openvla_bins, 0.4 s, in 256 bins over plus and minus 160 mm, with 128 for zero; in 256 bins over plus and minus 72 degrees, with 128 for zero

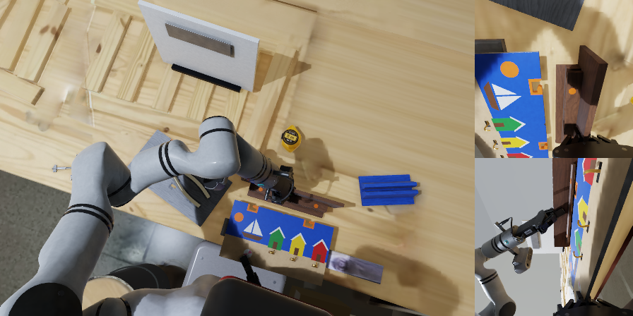R 17 242 732, -41 -89 19, 1 20 98, 5. L 126 77 738, 49 31 82, 29 -94 18, 8. Camera 794, 0 -22 -97

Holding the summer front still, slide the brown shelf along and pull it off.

128 128 128 128 128 128 0 128 127 128 128 128 128 111
